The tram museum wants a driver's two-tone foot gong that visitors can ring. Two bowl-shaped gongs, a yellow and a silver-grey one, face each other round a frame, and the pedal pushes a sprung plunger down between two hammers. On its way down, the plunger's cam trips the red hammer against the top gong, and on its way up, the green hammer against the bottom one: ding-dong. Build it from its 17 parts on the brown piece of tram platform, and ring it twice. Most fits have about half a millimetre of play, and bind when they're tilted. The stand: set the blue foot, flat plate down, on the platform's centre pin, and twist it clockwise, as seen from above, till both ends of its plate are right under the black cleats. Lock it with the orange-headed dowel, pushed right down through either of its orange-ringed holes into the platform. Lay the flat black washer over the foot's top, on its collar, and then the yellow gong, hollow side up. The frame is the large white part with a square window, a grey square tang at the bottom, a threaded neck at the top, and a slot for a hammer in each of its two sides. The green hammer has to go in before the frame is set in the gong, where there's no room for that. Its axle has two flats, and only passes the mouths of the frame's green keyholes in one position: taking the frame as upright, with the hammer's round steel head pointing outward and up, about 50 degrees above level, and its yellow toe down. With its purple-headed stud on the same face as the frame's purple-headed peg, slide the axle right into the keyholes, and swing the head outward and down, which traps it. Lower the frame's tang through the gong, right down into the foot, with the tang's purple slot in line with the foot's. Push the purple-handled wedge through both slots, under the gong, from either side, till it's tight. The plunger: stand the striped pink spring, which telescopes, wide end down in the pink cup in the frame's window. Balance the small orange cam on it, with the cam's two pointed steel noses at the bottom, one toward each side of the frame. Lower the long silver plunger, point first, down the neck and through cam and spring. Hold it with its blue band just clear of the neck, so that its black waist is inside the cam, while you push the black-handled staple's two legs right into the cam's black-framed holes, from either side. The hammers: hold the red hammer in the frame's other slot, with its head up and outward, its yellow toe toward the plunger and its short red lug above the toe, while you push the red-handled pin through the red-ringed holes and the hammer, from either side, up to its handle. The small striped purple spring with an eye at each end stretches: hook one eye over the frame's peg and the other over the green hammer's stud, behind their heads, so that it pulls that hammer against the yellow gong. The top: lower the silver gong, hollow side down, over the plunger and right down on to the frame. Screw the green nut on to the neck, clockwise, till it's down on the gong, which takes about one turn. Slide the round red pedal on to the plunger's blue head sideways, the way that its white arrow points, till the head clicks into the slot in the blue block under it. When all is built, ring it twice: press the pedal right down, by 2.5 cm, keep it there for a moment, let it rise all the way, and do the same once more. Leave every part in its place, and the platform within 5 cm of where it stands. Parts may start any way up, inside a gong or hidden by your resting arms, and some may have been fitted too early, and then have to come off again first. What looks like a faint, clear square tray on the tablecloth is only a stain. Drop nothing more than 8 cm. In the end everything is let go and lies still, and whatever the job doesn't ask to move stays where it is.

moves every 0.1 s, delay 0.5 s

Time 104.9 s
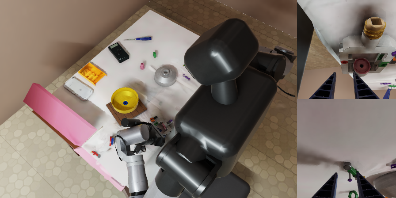C560 R566788472452586516461496408032e640707409 L519781359545583533440500580029e498730270

R499502499
hold
R499501499500500500469
R499501499500500500469
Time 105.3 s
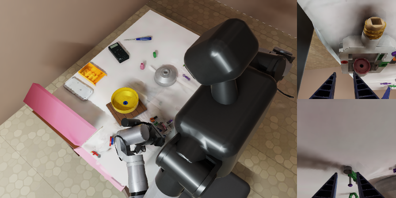C560 R566790472452586516461496408032e639708409 L519781359545583533440500580029e498730270

R499501499500500500482
R499501499500500500488
R499501499500500500488
R499501498500500500488
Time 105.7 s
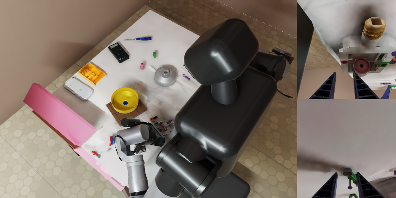C560 R566790472452586516461496408018e639709409 L519781359545583533440500580029e498730270

R499501498
R500501498
hold
hold
hold
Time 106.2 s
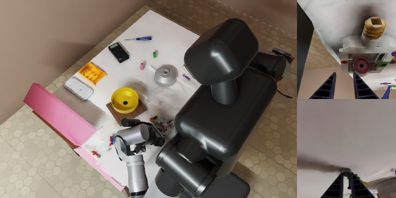C560 R566790472452586517460496408013e639709408 L519781359545583533440500580029e498730270

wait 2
L502506501
L503511503500501501500
L505512503
L503506502
L502505502
L502506502
L503506501
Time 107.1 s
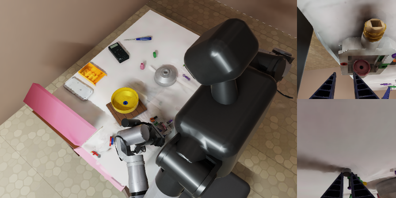C560 R565790472452586517460496408013e639709408 L520784359544583533440500580029e498730270

L503506501
L502505501
L502504502
L502505502
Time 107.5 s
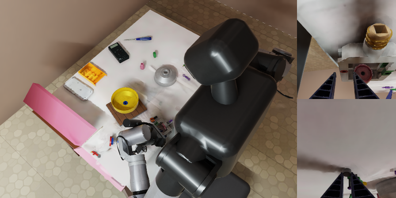C560 R565790472452586517460496408013e639709408 L521786360544583533441499581029e499731271

L502503501
hold
hold
L500500501499500500470
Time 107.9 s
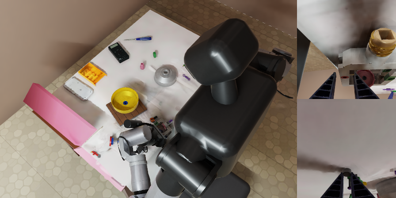C560 R565790472452586517460496408013e639709408 L521789360544583533441500580029e500731271

L500500501499500500470
L500500501500500500484
L500500501500500500488
L500500501500500500488
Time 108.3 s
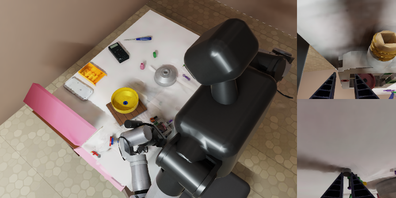C560 R565790472452586517460496408013e639709408 L522789360544584533441500580023e500731272

L500500500500500500488
hold
hold
hold
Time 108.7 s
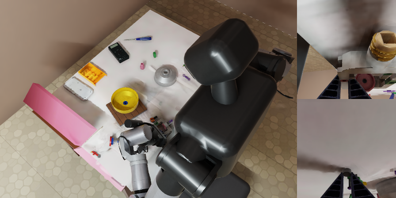C560 R565790472452586517460496408013e640708408 L522789360544584532441500580013e499731272

hold
R498487499500499500490 L499486501
R497473498501498500490 L497473502
R488470499506494499490 L485471512503501507490
R482477496509489498490 L475477517505502513490
R484484494507490499490 L480483515504502511490
R484486494507491499490 L479485514503502511490
R480486492509489499490 L475484517503503513490
R481487494508491499490e498503500 L479485515503502511490
R480486494508491499490e496504502 L479485515504502511490
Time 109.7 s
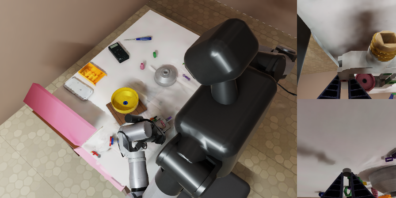C560 R561781470452586518469502405013e642705409 L517780363537586534442493581013e496730275

R476483493509489500490 L475484517504502513490
R480485494507491500490 L480486515503502510490
R482486495507491499490 L481487514503502510490
R479485493509489499490 L475485516503502513490
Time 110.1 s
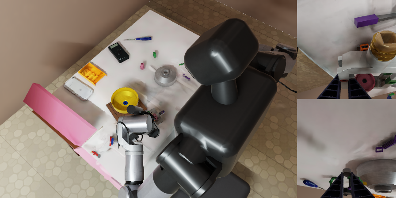C560 R554777466452585520484514402013e642704410 L506774370522590537447480582013e490729281

R480486494508491499490 L479485515503502511490e483489511
R481487493508491499490 L479485515503503511490e483488510
R478485493509488499490 L474484517504503513490
R481487494507490499490 L479487514503502510490
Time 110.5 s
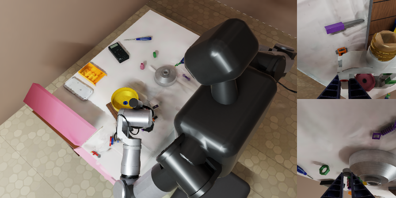C560 R548773463451584522496523403013e640705411 L498770375510591540452469582013e486727285

R482486495508491499490e492504506 L480488514503502510490
R480485493509489499490e490504507 L475485517503502513490
R480486493507491500490 L478486515503501511490
R481486494508491499490 L478486515503502511490
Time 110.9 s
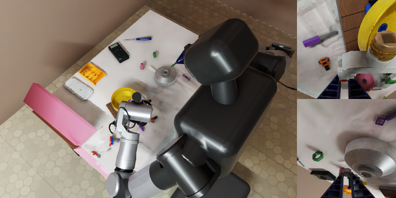C560 R540768459449583524512534407013e638705414 L488763382495590544461457582013e480723289

R478484493509489498490 L474485517503503513490e489489509
R481486494507491499490 L479486514503502511490
R482487495508491500490 L480487513503501510490
R480486493509489499490 L476485516503502512490
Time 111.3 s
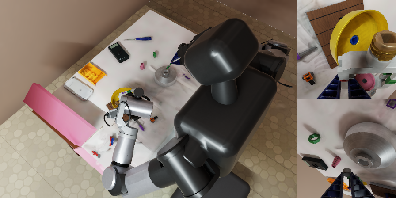C560 R533764456448581526525543413013e635705417 L479758388482586548470449581013e477720293

R481486493507491499490 L478486515503502511490
R481485494508490499490 L478486515503502511490
R479484493510488499490 L474484517503502513490
R482486495508491500490e486503507 L479486514503501511490
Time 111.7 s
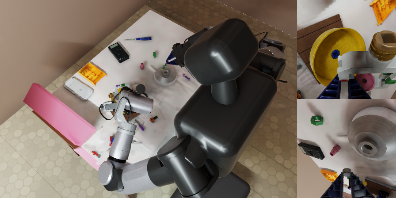C560 R526760453446580527538552423013e631705421 L470753393470580552482442579013e474717296

R479485492508490499490e482504508 L491494506501501505490
R473482489510488498490 L499499501
R469478488512486499490
R471480488512485499490 L500498501
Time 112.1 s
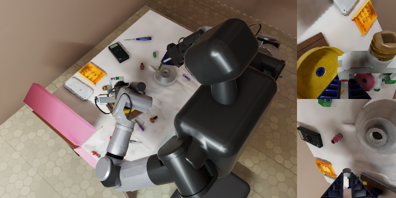C560 R517754449443578528551559438013e624705426 L459746401457570557496435576013e472714298

R472480489511485499490 L500498501
R472480490511486499490 L500498501
R472481490511486498490 L500498501
R472481489511486498490 L500498501
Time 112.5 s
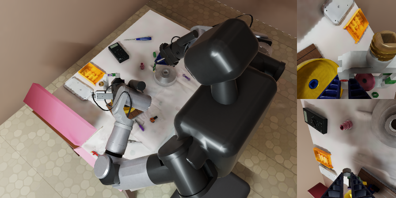C560 R509749445442576528562564455013e617705430 L458746401456569558498435576013e471714299

R472480490512486499490e469498505
R472481489512486499490e469498504
R472481489511487499490
R472480490511486498490
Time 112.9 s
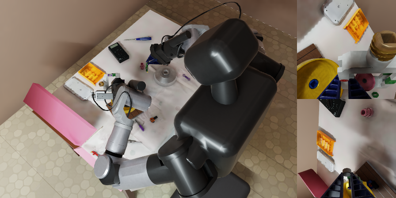C560 R498743439438574527572567481013e606703434 L458746401456569558499435576013e471713299

R472481490511486498490
R472480490511487499490
R473481489511486498490
R472480489511486498490
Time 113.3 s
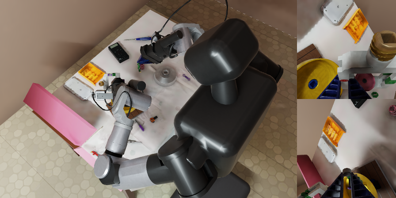C560 R486736434435571525575566508013e593701437 L458746402456569558499435576013e471713299

R471480490511487499490e469490496
R471480489511487499490e470490494
R472480489511487498490
R474481490510487498490
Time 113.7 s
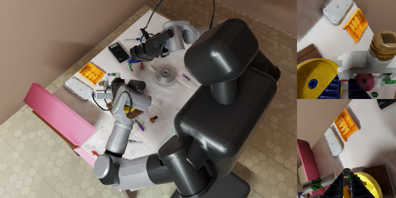C560 R474729428432570522572558538013e579696438 L458746402456569558499435576013e471713299

R484487495506492500490
R486489496505494500490
R485489495506493499490
R485487494505494500490
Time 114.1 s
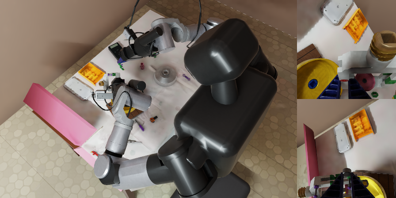C560 R463722423431569519564547561013e568691437 L458746402456569558499435576013e471713299

R488490496504495500490
R492492498502497501490
R495496498501498501490
R497500496
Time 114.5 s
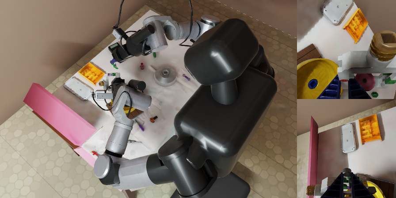C560 R458719421430569517558541570013e562688435 L458746402456569558499435576013e471713299

R497501495501499500490
R496500496502498501490
R496499496
R497500496501499501490
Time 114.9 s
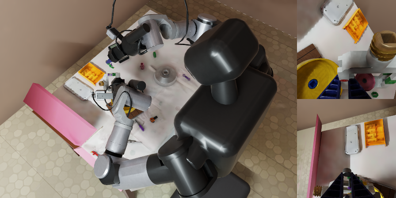C560 R455718419430569516554538575013e559686434 L458746402456569558499435576013e471713299

R498500496
R498498498
R498497500
R499497501
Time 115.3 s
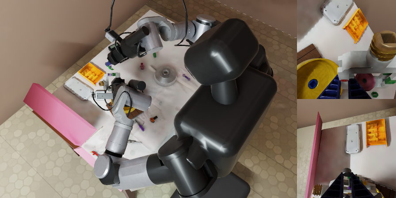C560 R454719418429569516553536577013e558686434 L458746402456569558499435576013e471713299

R499497501
R499497501
R499496501
R499496501
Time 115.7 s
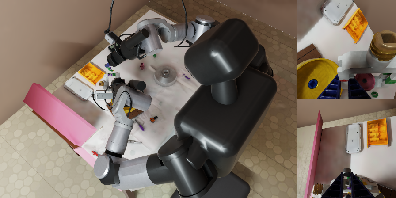C560 R453720417429569516552536578013e558686433 L458746402456569558499435576013e471713299

R499497501
R499497501
R499497501
R499497501
R499497501
R499497501
R499497500
R499498500
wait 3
R500501500499500500490
R501503500
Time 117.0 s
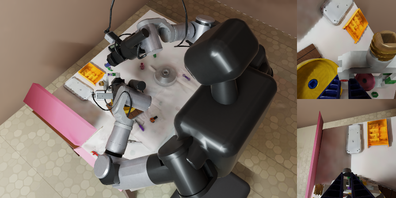C560 R453719417429568516552536577013e558686433 L458746402456569558499435576013e471713299

R503505500498501499490
R503506500497501499490
R503506500
R502506501498501500490
R502504500
R502503499
R501503499
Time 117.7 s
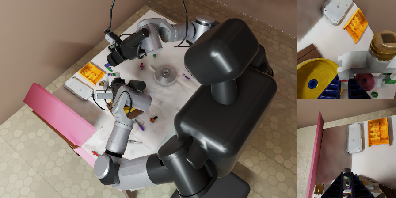C560 R454720416429569514552538576013e558687433 L458746402456569558499435576013e471713299

R501504499
R502505498
R502505497
R502506497
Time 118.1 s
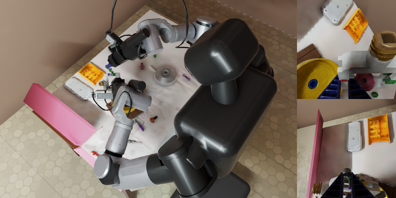C560 R454721416429569514553539575013e559688434 L458746402456569558499435576013e471713299

R502507497
R502507497
R502506497
R502505497
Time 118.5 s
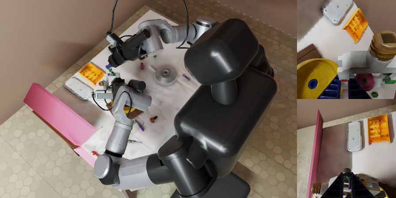C560 R454722416429569514553540575013e560689434 L458746402456569558499435576013e471713299

R502506497
R502505497
R502505497
R502506497
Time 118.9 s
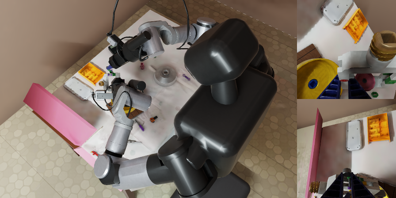C560 R455724416429569514553540575013e560689434 L458746402456569558499435576013e471713299

R502507496
R502507496
R502506496
R502505497
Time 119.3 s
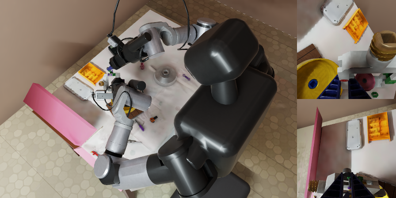C560 R455725415429569514553540575013e560690434 L458746402456569558499435576013e471713299

R501504497
R501503498
R501503498
R501502498
